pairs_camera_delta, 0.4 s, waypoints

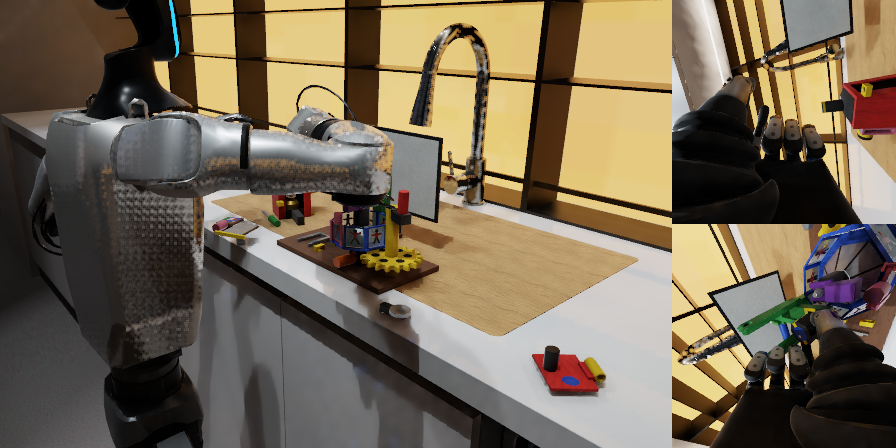R 19 -68 913, 53 70 48, 22 44 -87, 28, tips -6 -75 142, -5 -118 143, 3 -82 91, 19 -84 92, 32 -91 85. L -166 -182 1049, 92 -27 -27, 10 -52 85, 32, tips -4 79 139, -3 126 141, 6 89 85, 19 95 84, 32 100 78. Camera 378, 0 -94 -33

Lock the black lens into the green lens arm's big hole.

R: position x=+3 y=-5 z=-1 rotation rx=+1.0 ry=-2.3 rz=-1.0 grip=-28 index index_x=+0 index_y=+0 index_z=+0 | L: position x=+0 y=+0 z=+0 rotation rx=+0.0 ry=+0.0 rz=-0.1 grip=+3 thumb thumb_x=+0 thumb_y=+0 thumb_z=+0 index index_x=+0 index_y=+0 index_z=+0 middle middle_x=+0 middle_y=+0 middle_z=+0 ring ring_x=+0 ring_y=+0 ring_z=+0
